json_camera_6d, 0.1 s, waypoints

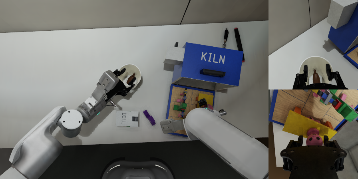R 264 76 769, 35 -5 94, -35 -93 8, 49. L -25 -45 754, 62 -58 54, 74 66 -14, 43. Camera 866, -1 -19 -98
{"right": {"position": [0.264, 0.076, 0.769], "rotation": [-0.869, 0.354, 0.344, -0.349, -0.934, 0.079], "gripper": 0.049}, "left": {"position": [-0.025, -0.045, 0.754], "rotation": [0.273, -0.484, -0.832, 0.739, 0.659, -0.141], "gripper": 0.043}}

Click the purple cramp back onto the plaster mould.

{"right": {"position": [0.253, 0.080, 0.743], "rotation": [-0.873, 0.350, 0.339, -0.343, -0.936, 0.082], "gripper": 0.050}, "left": {"position": [-0.027, -0.043, 0.743], "rotation": [0.386, -0.388, -0.837, 0.713, 0.701, 0.004], "gripper": 0.044}}
